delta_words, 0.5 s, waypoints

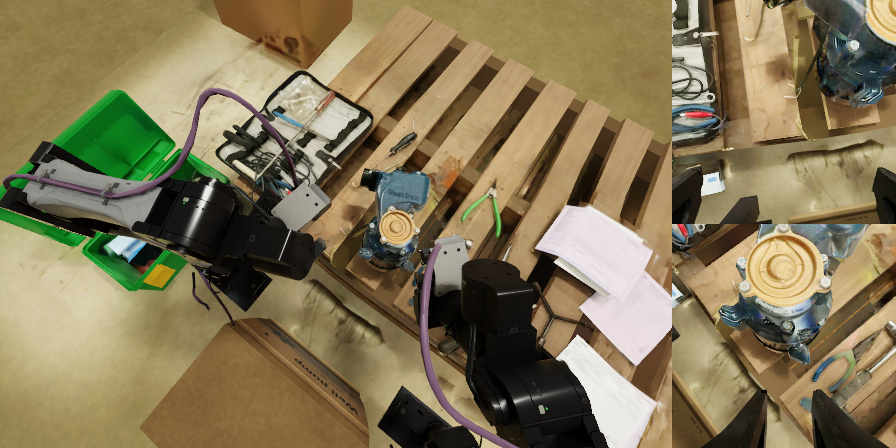R 157 510 76, -14 80 59, 98 1 21, 23. L -60 507 167, 40 82 40, 68 3 -73, 89. Camera 768, 0 95 32, 100 0 0

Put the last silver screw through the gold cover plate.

R left 1 up 4 near 19 cw 1 tipright 1 open 1 L right 0 tipaway 0 open 1
